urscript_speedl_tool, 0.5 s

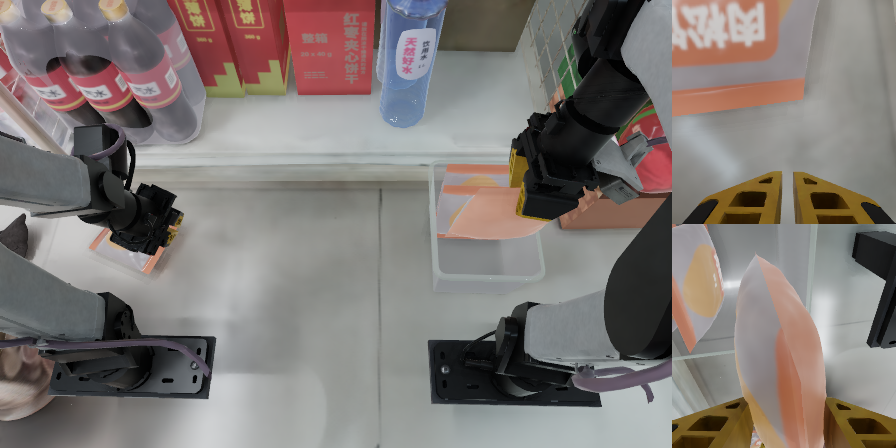R 208 507 273, -23 96 -17, -4 -18 -98, 33. L -294 698 329, 14 96 26, 43 -29 86, 4. Camera 783, -3 90 43, 100 3 0

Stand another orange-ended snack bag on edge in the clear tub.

speedl(in_tool([0.030, -0.028, 0.093, -0.16, 0.10, 0.02]), a=5) # right
rq_move(173) # right
speedl(in_tool([0.000, 0.000, 0.000, 0.00, 0.00, 0.00]), a=5) # left
rq_move(245) # left
